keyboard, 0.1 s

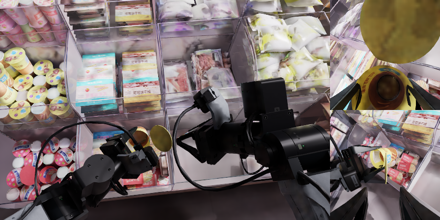R 56 481 168, -70 67 25, 66 46 59, 43. L -60 584 195, 50 39 77, 50 60 -63, 61. Camera 945, 1 90 44, 100 -1 0

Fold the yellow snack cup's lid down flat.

R> x1 L> x4
